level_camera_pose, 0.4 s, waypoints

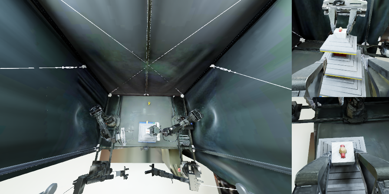R 35 850 41, -86 50 2, 2 0 100, 36. L -104 852 15, 98 4 18, 18 -4 -98, 60. Camera 1234, 1 90 43, 100 -1 0
R509712260414550502502500600036 L474713254598504518518496402060

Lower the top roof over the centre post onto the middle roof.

R508712261413549493491498600022 L474713254598504518518495402060
